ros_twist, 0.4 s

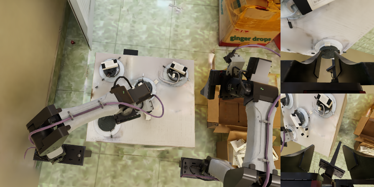R 292 -276 190, 39 42 -82, 24 -90 -35, 84. L 179 78 61, -2 -2 -100, -92 -40 2, 37. Camera 31 -28 1037, 25 3 -97, 11 -99 0

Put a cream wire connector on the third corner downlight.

right_twist: {linear: {x: 0.000, y: 0.000, z: 0.000}, angular: {x: 0.00, y: 0.00, z: 0.00}}
right_gripper: {position: 0.084}
left_twist: {linear: {x: -0.005, y: 0.002, z: -0.010}, angular: {x: 0.00, y: 0.02, z: -0.01}}
left_gripper: {position: 0.036}
